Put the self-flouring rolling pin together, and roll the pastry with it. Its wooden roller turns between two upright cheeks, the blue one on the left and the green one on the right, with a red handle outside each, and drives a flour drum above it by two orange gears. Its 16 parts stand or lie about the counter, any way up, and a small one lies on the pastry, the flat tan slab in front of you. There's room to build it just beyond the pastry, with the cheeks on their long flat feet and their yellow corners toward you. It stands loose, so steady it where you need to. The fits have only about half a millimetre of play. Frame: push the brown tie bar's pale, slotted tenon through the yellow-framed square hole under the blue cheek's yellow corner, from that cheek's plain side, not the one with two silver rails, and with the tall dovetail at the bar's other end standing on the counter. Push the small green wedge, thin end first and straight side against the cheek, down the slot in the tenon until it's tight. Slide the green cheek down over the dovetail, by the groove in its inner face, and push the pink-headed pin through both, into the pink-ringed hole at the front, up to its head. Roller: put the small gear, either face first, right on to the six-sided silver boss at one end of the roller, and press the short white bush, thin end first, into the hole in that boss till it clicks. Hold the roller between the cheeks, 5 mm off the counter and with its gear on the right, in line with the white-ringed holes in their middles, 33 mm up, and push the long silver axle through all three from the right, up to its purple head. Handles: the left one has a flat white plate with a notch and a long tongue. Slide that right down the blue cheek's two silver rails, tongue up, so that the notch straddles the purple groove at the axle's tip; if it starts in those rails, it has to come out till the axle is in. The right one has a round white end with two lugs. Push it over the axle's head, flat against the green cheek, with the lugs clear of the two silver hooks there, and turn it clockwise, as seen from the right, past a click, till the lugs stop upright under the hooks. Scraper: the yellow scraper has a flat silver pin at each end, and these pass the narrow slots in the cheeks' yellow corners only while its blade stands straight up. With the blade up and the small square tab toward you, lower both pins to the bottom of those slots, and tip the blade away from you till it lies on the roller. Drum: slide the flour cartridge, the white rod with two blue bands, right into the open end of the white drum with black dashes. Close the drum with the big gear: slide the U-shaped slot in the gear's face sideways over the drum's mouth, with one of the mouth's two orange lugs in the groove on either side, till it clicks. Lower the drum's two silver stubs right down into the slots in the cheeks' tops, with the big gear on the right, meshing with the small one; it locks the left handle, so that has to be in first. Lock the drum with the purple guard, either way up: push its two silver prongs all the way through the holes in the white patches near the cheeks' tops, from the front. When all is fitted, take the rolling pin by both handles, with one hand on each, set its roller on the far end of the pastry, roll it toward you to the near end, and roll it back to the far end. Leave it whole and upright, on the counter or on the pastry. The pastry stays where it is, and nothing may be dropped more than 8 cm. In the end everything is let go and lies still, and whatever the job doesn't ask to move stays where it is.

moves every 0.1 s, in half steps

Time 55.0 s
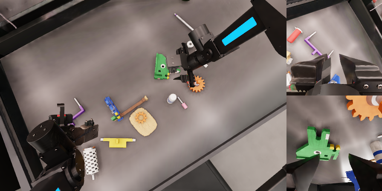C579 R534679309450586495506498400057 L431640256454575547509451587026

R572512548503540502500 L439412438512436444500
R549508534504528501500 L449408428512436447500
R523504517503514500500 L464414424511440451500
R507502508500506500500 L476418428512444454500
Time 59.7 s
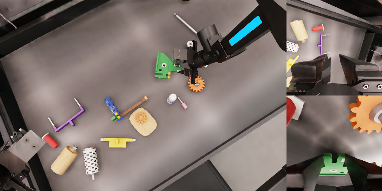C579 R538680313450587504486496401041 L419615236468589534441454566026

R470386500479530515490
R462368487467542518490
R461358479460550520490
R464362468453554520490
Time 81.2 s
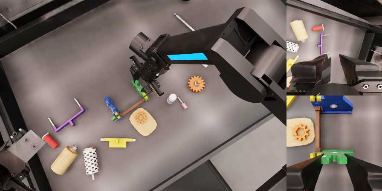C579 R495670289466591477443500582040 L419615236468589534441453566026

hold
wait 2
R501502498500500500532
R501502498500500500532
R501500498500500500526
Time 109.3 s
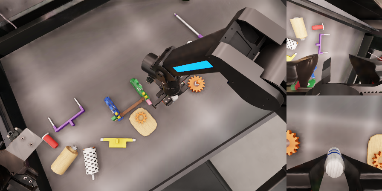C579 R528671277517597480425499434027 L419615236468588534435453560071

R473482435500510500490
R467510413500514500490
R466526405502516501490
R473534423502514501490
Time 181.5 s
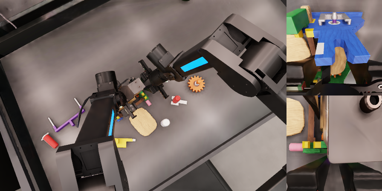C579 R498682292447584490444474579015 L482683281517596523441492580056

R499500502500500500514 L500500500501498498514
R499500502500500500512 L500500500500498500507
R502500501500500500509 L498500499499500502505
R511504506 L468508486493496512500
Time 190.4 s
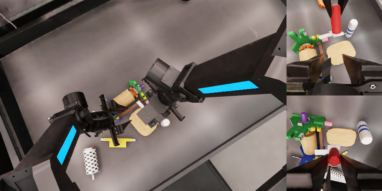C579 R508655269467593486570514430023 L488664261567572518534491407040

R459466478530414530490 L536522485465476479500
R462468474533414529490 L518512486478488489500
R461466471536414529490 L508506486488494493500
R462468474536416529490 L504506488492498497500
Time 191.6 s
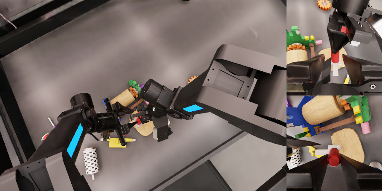C579 R498670262454588486584548526023 L492665260572568515540477411040

R492502494 L492506497
R492496494 L492504497
R495496494 L494502498
R496496492
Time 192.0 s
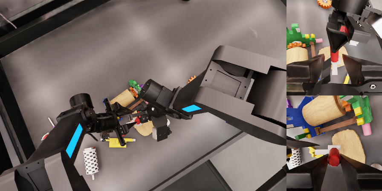C579 R497671262453587486584549526023 L492666259570569514540477411040

R499498492
R498498493
R498498496
hold
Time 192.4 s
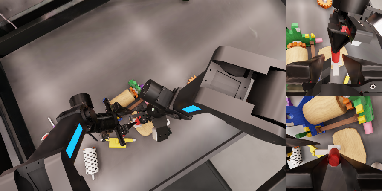C579 R497671261453587485583549526023 L491666259570570514540477411040

hold
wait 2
L506506499498498499500
L510512500
L520520503498498496500
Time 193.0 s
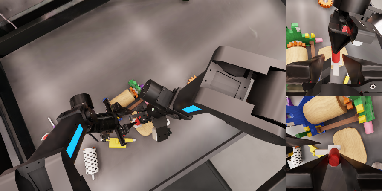C579 R497670261453587485583549526023 L492666259570570514541477412040

L530530500
L533532499
L535538496
L536540492494502501500
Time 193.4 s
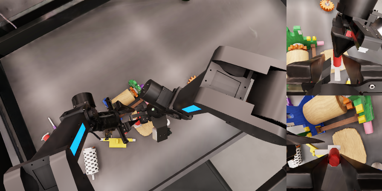C579 R497671262453587485583549525023 L493667262572568517543476413038

L536542489494504501500
L534542488496506502500
L532542487496506502500
L533542485496506502500
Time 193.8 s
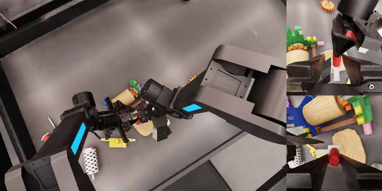C579 R497670262453587485583549525023 L494666262572567516543475413038

L533542485498506503500
L533542485498506503500
L533542485498506503500
L532542484496506502500
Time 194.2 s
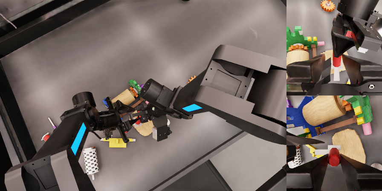C579 R497671262453587486583549525023 L494667262572567517544475413038

L532542484496506502500
L532542484496506502500
L532542484496506502500
L532542484496506502500
L532542484496506502500
L532542484496506502500
L500500500500500500500
hold
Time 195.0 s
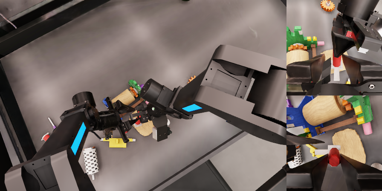C579 R497670262453587486583549525023 L494666262572568517544475414038

L496500495
hold
hold
R501500506
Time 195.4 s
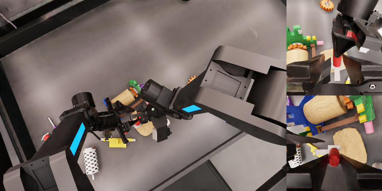C579 R497670261453587484583550525023 L493666261572568516543475413039

R501500506
R501500506
R501500506
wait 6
L492498494499502502500
L482496487500504503500
L479494482500506503500
L483488480496506502500
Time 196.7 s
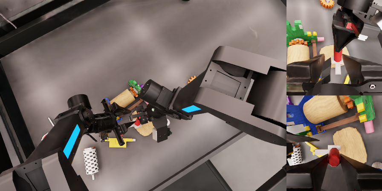C579 R497670261453587484583550526023 L490667259571569516543476413039

L494488488
L499490494
L502492497
L504492498
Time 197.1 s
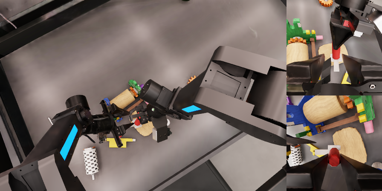C579 R497670261453587484583549526023 L489666258571569514542475413039

L503492500
L503494500
L503494500
L503496500
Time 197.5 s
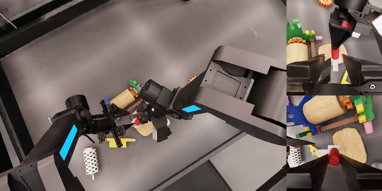C579 R497670261453587485583549526023 L489665258571569514541474413039

hold
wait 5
R499500502 L506502502
R498500503502500501490 L509504504
L510506507
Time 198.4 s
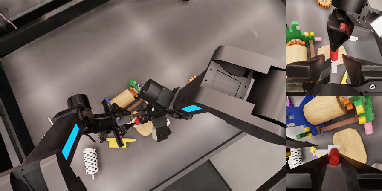C579 R496670262453587485583550526023 L490665258571569513540475412039

L510508507502500501500
L505508506
L502508501
L498506499
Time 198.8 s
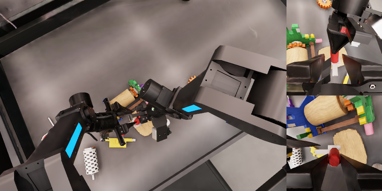C579 R496670262452587485583550526023 L491665259571569513540476412039

L498506499
L498506499
L498506499
L498506499
L497504500
hold
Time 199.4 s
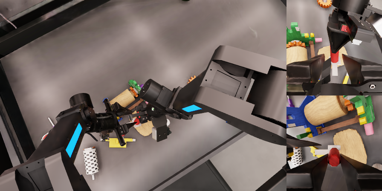C579 R496670262452587485583550526023 L491666259571569513541475412039

hold
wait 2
L506504502
L512510501498498499500
L522518504
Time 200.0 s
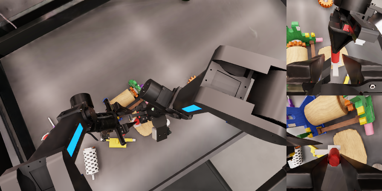C579 R496670262452587485583550526023 L492667260571569514541475412039

L530522503
L534530501
L540536500
L540538497
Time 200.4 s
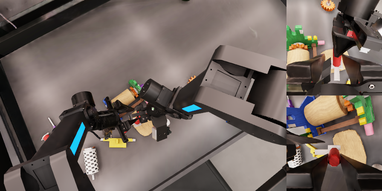C579 R496670263453587486583549526023 L493667262572568517544475413038

L536540489498506503500
R499498494 L532538487498506503500
R499498494 L533538485498506503500
R499498494 L532538484498506503500
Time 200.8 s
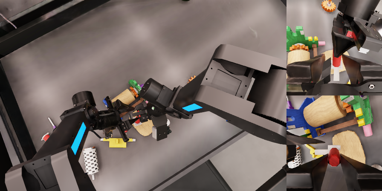C579 R497670263453587487583549526023 L493667263572568517544476414038

R499498494 L532538484496506502500
R499498494 L532538484495506504500
R499498494 L532538484495506504500
R498498496 L532538484495506504500
R499498494 L530538483495506504500
R499500494 L532538484495508504500
R498498496 L532538484495508504500
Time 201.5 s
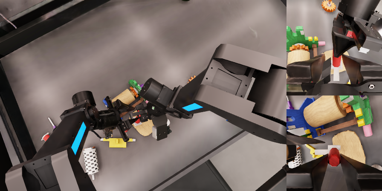C579 R497670263452587487583549525023 L493667263572568517544475414038

R498500496 L532538484498506503500
R498500496 L532540484498506503500
R498500496 L532538484498506503500
L500500500500500500500
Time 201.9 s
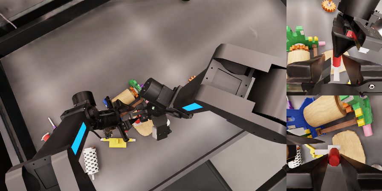C579 R497670263453587486583549525023 L493667263572568518544476414038

hold
L496498495
hold
hold
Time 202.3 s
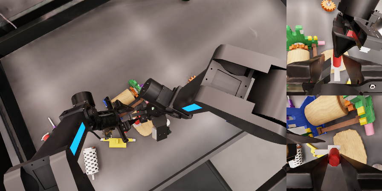C579 R496670262452587485583550526023 L493666262572568517544475414039

hold
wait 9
L492496494500502503500
L482494487500504503500
R502500504 L479488482498506503500
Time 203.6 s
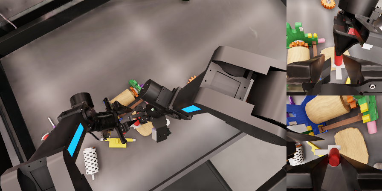C579 R496670261452586484582551526023 L491667261570569516544476413039

R504500508 L481482479499508502500
R503502510 L491484488500506500500
R502500511 L498490496
R501500508 L502492497
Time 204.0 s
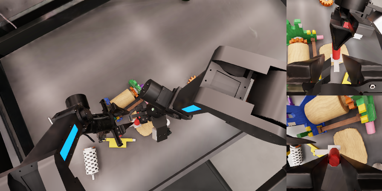C579 R496670261452587485583550526023 L489666259570570514542476412039

R501500506 L504492498
L504492498
L503492500
L502494501
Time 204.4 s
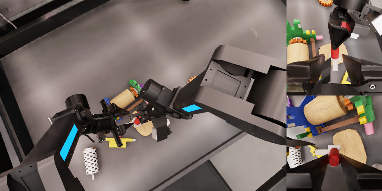C579 R497670262452587485583550526023 L489665258570570514541476412039

L502496501
L502496501
hold
hold
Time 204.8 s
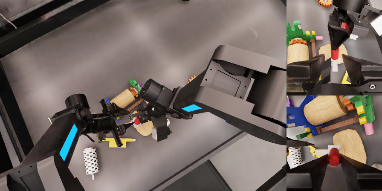C579 R497670262452587485583550526023 L489665259570570514541476412039

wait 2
L509504502
L515510503
L518512506
L516516505
L510514500
